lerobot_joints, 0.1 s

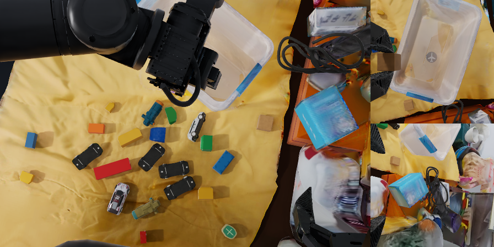R joints 60 -10 -4 -143 -6 25 4, 261 -230 226, 79 12 -60, 16 -99 1, 95. L joints -65 36 -86 -104 136 29 73, 393 38 223, 19 -8 -98, -19 -98 4, 29. Camera 165 6 993, 18 4 -98, 21 -98 0
{"right_j1.pos": 59.6, "right_j2.pos": -10.2, "right_j3.pos": -3.9, "right_j4.pos": -143.4, "right_j5.pos": -6.3, "right_j6.pos": 25.1, "right_j7.pos": 3.5, "right_grip.pos": 100, "left_j1.pos": -64.9, "left_j2.pos": 35.6, "left_j3.pos": -86.0, "left_j4.pos": -103.5, "left_j5.pos": 135.6, "left_j6.pos": 28.6, "left_j7.pos": 73.0, "left_grip.pos": 31}

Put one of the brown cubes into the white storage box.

{"right_j1.pos": 59.6, "right_j2.pos": -10.2, "right_j3.pos": -3.9, "right_j4.pos": -143.4, "right_j5.pos": -6.3, "right_j6.pos": 25.1, "right_j7.pos": 3.5, "right_grip.pos": 100, "left_j1.pos": -67.8, "left_j2.pos": 34.6, "left_j3.pos": -87.0, "left_j4.pos": -96.1, "left_j5.pos": 132.3, "left_j6.pos": 36.6, "left_j7.pos": 66.2, "left_grip.pos": 0}
